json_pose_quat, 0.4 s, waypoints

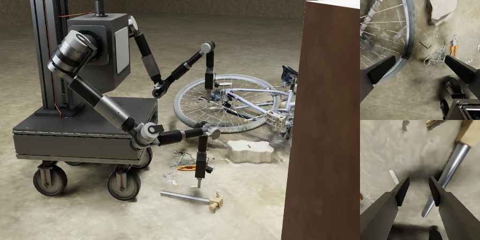R 447 -82 65, -6 9 -99, 2 -100 -9, 31. L 466 424 324, 1 3 -100, -1 -100 -3, 82. Camera 535 -1711 970, -10 93 -34, 99 11 0
{"right": {"position": [0.447, -0.082, 0.065], "rotation": [0.047, -0.998, -0.010, 0.030], "gripper": 0.031}, "left": {"position": [0.466, 0.424, 0.324], "rotation": [0.013, -1.000, 0.006, -0.003], "gripper": 0.082}}

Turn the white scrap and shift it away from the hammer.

{"right": {"position": [0.421, -0.008, 0.071], "rotation": [-0.003, -0.990, -0.131, 0.048], "gripper": 0.028}}
